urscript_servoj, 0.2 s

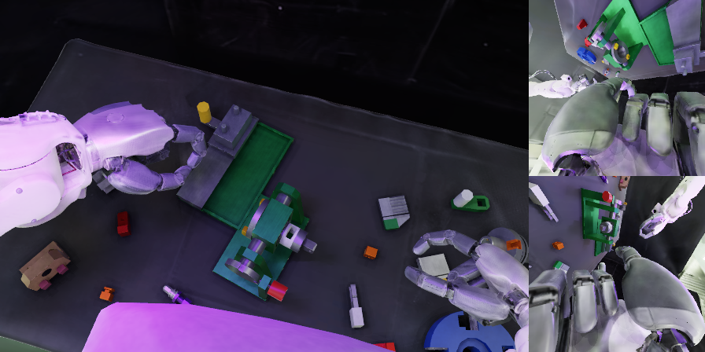R joints 83 -88 -10 125 -39 -3 -18, 361 -166 194, 2 88 -48, -76 32 56, 38, tips -46 -71 200, -44 -116 201, -21 -75 99, -2 -79 93, 15 -87 82. L joints 88 -79 -7 118 -83 6 -5, 414 159 225, 4 -52 -85, 99 -10 11, 0, tips -37 93 188, -38 99 190, -20 75 102, 0 77 95, 19 83 84. Camera 187 3 796, 38 9 -92, 24 -97 0
servoj([1.4485, -1.5437, -0.1749, 2.1889, -0.6791, -0.0586, -0.3203]) # right
rq_move(153) # right
set_thumb([-0.046, -0.071, 0.200]) # right
set_index([-0.044, -0.116, 0.201]) # right
set_middle([-0.021, -0.075, 0.099]) # right
set_ring([-0.002, -0.079, 0.093]) # right
set_little([0.015, -0.087, 0.082]) # right
servoj([1.5385, -1.3751, -0.1301, 2.0603, -1.4489, 0.0961, -0.0863]) # left
rq_move(255) # left
set_thumb([-0.037, 0.093, 0.188]) # left
set_index([-0.038, 0.099, 0.190]) # left
set_middle([-0.020, 0.075, 0.102]) # left
set_ring([0.000, 0.077, 0.095]) # left
set_little([0.019, 0.083, 0.084]) # left

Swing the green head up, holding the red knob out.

servoj([1.4404, -1.5256, -0.1817, 2.1947, -0.6647, -0.0731, -0.3346]) # right
rq_move(155) # right
servoj([1.5382, -1.3512, -0.1328, 2.0604, -1.4654, 0.1058, -0.0945]) # left
